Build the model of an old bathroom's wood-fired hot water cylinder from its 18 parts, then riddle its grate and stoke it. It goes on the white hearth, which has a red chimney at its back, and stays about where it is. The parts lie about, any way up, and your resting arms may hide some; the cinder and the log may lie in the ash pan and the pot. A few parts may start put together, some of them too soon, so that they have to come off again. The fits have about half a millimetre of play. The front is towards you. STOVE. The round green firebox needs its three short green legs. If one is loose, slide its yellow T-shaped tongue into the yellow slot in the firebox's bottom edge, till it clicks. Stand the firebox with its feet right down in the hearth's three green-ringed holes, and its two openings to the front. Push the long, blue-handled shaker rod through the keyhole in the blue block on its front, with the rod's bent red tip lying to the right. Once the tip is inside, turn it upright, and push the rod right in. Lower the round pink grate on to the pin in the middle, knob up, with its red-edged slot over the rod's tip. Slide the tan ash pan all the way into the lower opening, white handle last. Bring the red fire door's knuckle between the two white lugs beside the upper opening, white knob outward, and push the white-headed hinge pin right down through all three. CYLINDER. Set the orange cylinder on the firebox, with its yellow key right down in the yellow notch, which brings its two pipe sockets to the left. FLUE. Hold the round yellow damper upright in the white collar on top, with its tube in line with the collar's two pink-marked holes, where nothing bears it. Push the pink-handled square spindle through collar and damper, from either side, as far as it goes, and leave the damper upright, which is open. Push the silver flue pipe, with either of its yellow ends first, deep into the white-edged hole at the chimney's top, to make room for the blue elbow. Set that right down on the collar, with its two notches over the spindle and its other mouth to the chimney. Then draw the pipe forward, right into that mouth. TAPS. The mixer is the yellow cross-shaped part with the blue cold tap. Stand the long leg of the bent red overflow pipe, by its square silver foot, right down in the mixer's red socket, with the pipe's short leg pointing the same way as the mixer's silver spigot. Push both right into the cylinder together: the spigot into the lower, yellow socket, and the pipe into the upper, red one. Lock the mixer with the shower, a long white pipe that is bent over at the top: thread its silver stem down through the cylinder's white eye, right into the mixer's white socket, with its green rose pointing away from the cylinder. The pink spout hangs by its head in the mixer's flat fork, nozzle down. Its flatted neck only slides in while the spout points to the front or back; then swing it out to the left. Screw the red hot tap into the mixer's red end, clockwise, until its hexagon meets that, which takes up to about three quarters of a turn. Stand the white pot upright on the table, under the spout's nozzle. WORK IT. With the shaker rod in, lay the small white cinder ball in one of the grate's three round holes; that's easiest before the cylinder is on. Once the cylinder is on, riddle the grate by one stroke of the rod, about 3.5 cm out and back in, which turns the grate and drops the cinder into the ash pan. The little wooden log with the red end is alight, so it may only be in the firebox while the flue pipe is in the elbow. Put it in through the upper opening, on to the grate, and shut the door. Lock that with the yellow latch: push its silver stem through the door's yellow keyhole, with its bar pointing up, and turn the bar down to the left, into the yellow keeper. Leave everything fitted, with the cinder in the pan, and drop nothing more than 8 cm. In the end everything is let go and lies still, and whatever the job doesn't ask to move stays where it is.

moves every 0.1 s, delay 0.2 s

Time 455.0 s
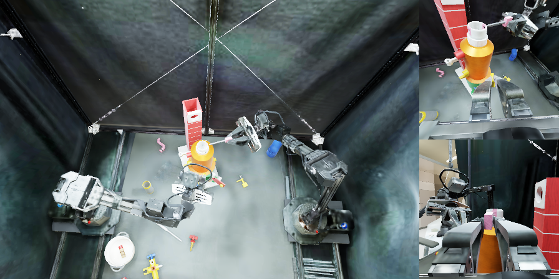C564 R524723362413469461541501409009 L505738331540545580592482464003

L500445517496520504498
L501448520496519504498
L501451521496519504498
L501458522497518504498
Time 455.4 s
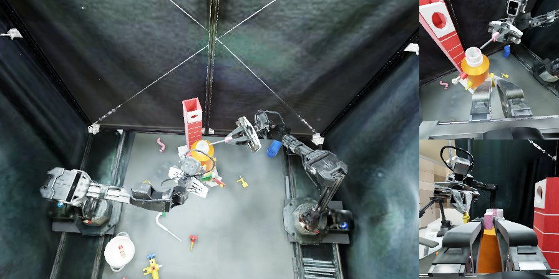C564 R524723362413469461541501409009 L504723335552551568582490444003

L501460522496518503498
L502467523496518504498
L502473524496518505498
L502482523496519505498
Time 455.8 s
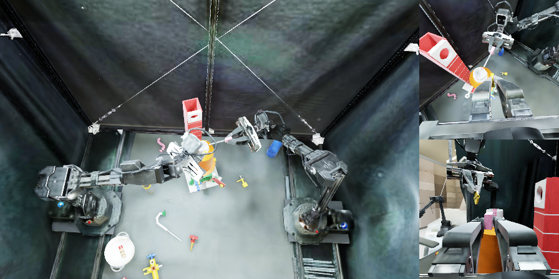C564 R524723362413469461541501409009 L504709343561558554568496427003

L504491521495520506498
L505502517495520506498
L505510512495520505498
L505510505496514503498
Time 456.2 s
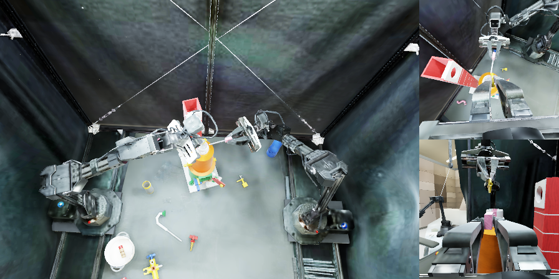C564 R524723362413469461541501409009 L504703352566565537549500413003

L504509501497508501498
L504510498498505500498
L504513497498504500498
L502513500498503501498
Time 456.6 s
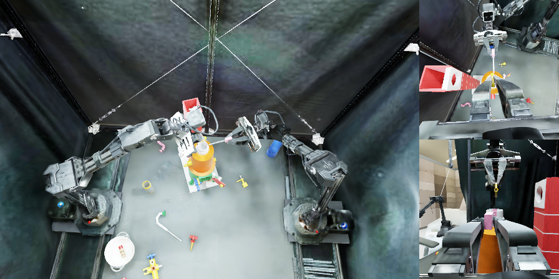C564 R524723362413469461541501409009 L504707354567569525535500406003

L501511500499503501498
L501510500499503500498
L501510499499503500498
L501506499
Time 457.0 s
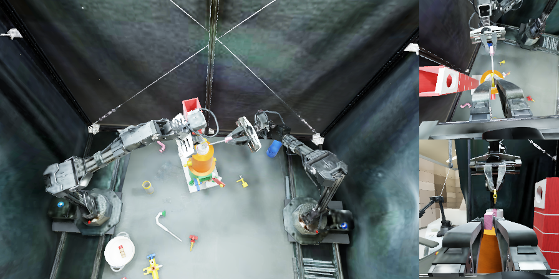C564 R524723362413469461541501409009 L504711354567571522532500405003

L501501498
L502499498
L502499498
L502500498
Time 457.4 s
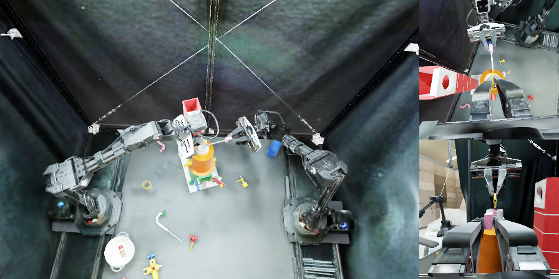C564 R524723362413469461541501409009 L504713354567572521530500405003

L501499498
L502500498
L502499498
L501498498
L502499498
L502499498
L502499498
L502498497
L501499498
L501499498
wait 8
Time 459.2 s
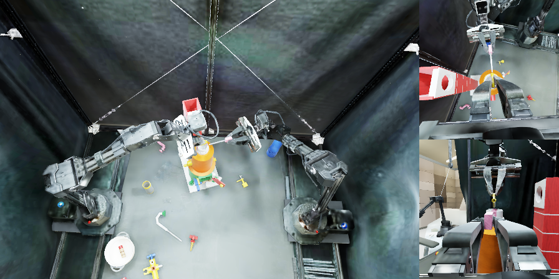C564 R524723362413469461541501409009 L505713354567571520530499405004

R499500501 L500506501
R499498501500501499492 L499510501
R499499501 L499513501
R498499499 L500511501
R499499498500500501492 L500510501
R499500498 L500509502
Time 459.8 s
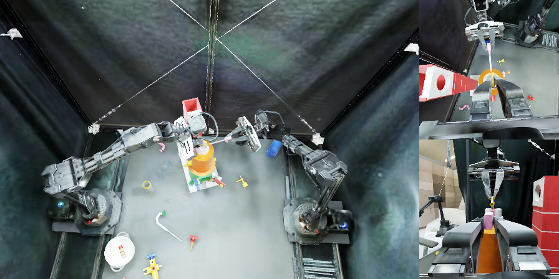C564 R524724363413470462540500408009 L504716354568571520529499404003

R499501497 L500508502
R499502498 L499509502
R499503498500500501492 L499508501
R498502497 L499509502
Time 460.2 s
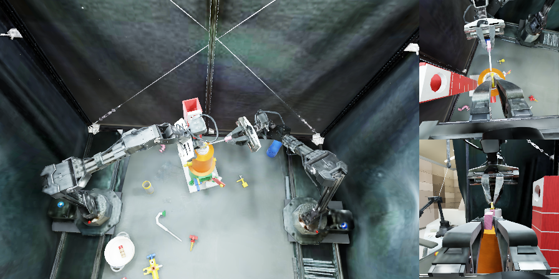C564 R524724363413469462540500408009 L505719354568571520529499404003

R499501498 L500505501
R499498498 L501503501
R499498499
R499498498
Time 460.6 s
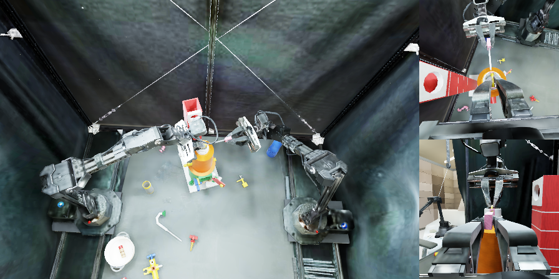C564 R524724363413469463539500408009 L505721354568571520529499404003

R499498498
R499498498
R499498498
R499498498
R499499498
R499499498
R499498498
R499498498
R499498498
R499499498
R499499498
R499498498
R498499499500501499492
R498499498
R499499496500500500492
R499501495
R499500494500499502492
